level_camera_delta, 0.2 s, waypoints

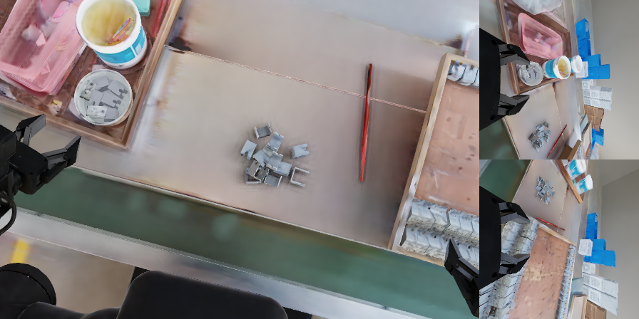R 396 906 1, -8 61 79, 100 4 7, 68. L -316 900 196, 41 58 71, 86 1 -51, 67. Camera 1111, 0 99 16, 100 0 0

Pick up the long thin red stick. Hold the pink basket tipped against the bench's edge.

R456505555498501500464 L484515530498499506470
